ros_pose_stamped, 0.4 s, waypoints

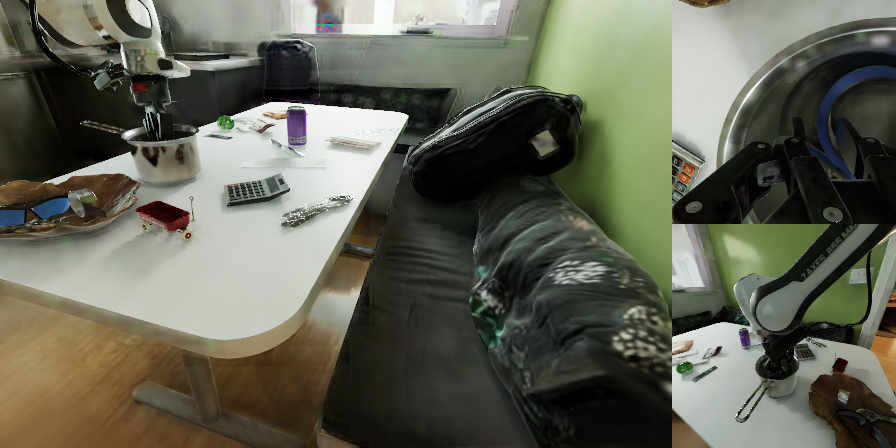R 577 294 68, -14 -27 -95, 6 96 -28, 29. Camera 266 -514 324, 66 56 -50, 65 -76 3
pose: {position: {x: 0.5770, y: 0.2937, z: 0.0685}, orientation: {x: -0.037, y: -0.987, z: 0.139, w: 0.065}}
gripper: {position: 0.0294}

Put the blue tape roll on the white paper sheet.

pose: {position: {x: 0.5799, y: 0.2931, z: 0.0369}, orientation: {x: -0.032, y: -0.988, z: 0.136, w: 0.060}}
gripper: {position: 0.0291}
